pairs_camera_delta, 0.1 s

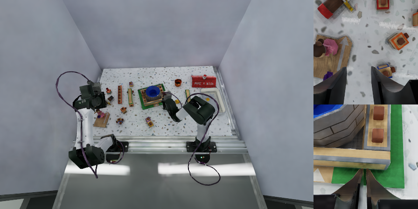R 60 -25 1058, -30 -58 76, 94 -32 13, 3. L -362 -2 875, -7 -16 98, 99 -14 4, 28. Camera 932, -5 -51 -86

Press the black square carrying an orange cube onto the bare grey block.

R: position x=+10 y=+22 z=-4 rotation rx=-2.4 ry=+0.6 rz=-1.1 grip=+1 | L: position x=+2 y=+18 z=+15 rotation rx=-5.5 ry=-2.6 rz=-8.5 grip=+1
